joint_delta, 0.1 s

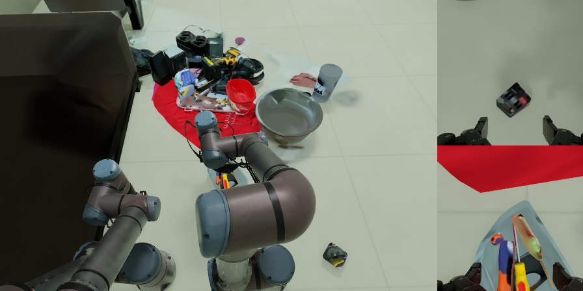R joints 103 -84 122 -126 -99 191, 421 -31 94, 0 -15 -99, 1 -99 15, 88. L joints 88 -115 152 -126 -90 -12, 244 325 59, 0 0 -100, -15 99 0, 71. Camera -135 -47 1066, 56 2 -83, 1 -100 -2

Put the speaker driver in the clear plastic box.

R454486514499501467500 L500500500500500500501
